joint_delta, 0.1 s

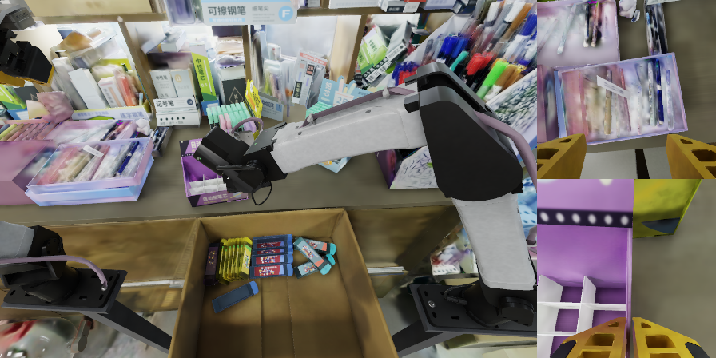R joints 71 127 95 -27 38 45, 269 62 70, 71 18 -68, 25 -97 1, 2. L joints 13 76 98 -84 6 12, 270 448 308, 48 1 -88, 1 -100 -1, 51. Camera -149 -28 492, 69 5 -72, 5 -100 -2

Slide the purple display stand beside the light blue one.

R479409370534509506498 L500500500500500500501
